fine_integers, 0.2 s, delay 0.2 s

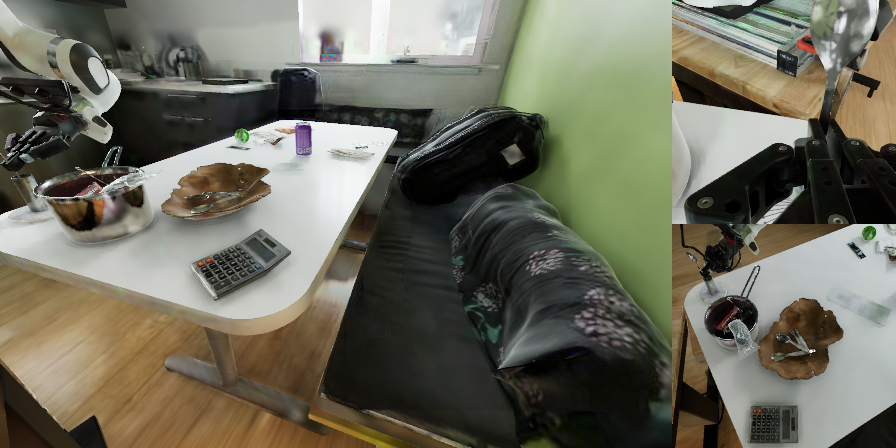R 247 371 117, -75 -51 -42, -56 83 0, 9. Camera 262 -508 314, 67 55 -50, 65 -76 3
24676,37147,11658,5960,-19318,3817,867

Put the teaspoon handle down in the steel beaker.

25188,37181,10683,6129,-19445,3896,0
